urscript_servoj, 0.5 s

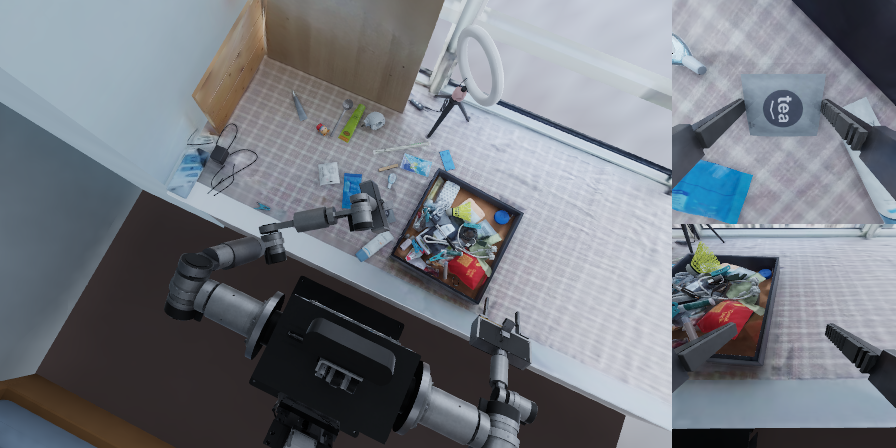R joints 64 -70 -68 -137 28 64 1, 316 -407 135, 78 -1 -62, -1 -100 0, 92. L joints -117 -103 143 -79 -12 85 -6, 467 39 22, 22 -27 -94, -78 -63 0, 77. Camera 99 51 1408, 18 9 -98, 43 -90 0
servoj([1.1239, -1.2283, -1.1840, -2.3993, 0.4941, 1.1216, 0.0231]) # right
rq_move(0) # right
servoj([-2.0388, -1.8015, 2.5036, -1.3830, -0.2105, 1.4767, -0.1018]) # left
rq_move(42) # left

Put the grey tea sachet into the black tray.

servoj([-2.0480, -1.7648, 2.5143, -1.5836, -0.2290, 1.5433, -0.0823]) # left
rq_move(52) # left
